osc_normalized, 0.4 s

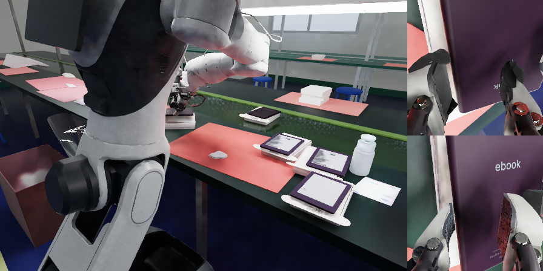R 347 237 88, 2 61 -79, 63 61 48, 41. L 404 299 85, -25 -27 -93, -61 -70 37, 41. Camera -421 -605 460, 69 60 -40, 66 -76 0

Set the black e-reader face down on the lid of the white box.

[0.024, 0.027, -0.054, 0.005, -0.006, -0.008, 0.38, 0.022, 0.023, -0.060, -0.001, 0.011, -0.015, 0.36]
